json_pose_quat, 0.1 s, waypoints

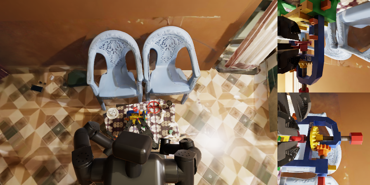R 362 -5 161, 86 52 -1, 52 -86 -1, 12. L 349 55 151, 85 -52 0, 0 0 100, 21. Camera 35 -27 1405, 43 2 -90, 2 -100 -1
{"right": {"position": [0.362, -0.005, 0.161], "rotation": [0.192, -0.685, -0.186, -0.678], "gripper": 0.012}, "left": {"position": [0.349, 0.055, 0.151], "rotation": [0.616, 0.617, 0.345, 0.348], "gripper": 0.021}}

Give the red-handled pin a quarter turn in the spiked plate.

{"right": {"position": [0.363, -0.005, 0.144], "rotation": [0.194, -0.685, -0.184, -0.678], "gripper": 0.000}, "left": {"position": [0.346, 0.061, 0.146], "rotation": [0.606, 0.625, 0.349, 0.346], "gripper": 0.020}}
